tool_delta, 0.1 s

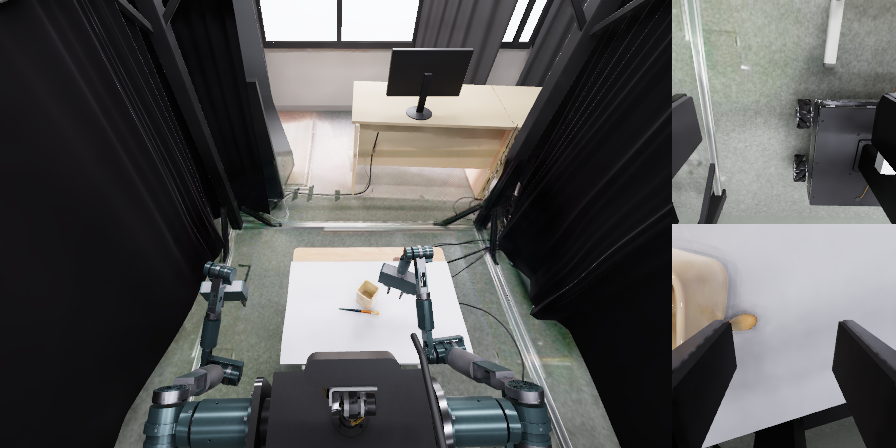R 251 1127 561, 0 100 -1, 92 -1 -40, 44. L -401 1115 507, 0 100 4, 100 0 4, 80. Camera 1317, 1 77 64, 100 -1 0

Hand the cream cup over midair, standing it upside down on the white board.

R492453507500501509498
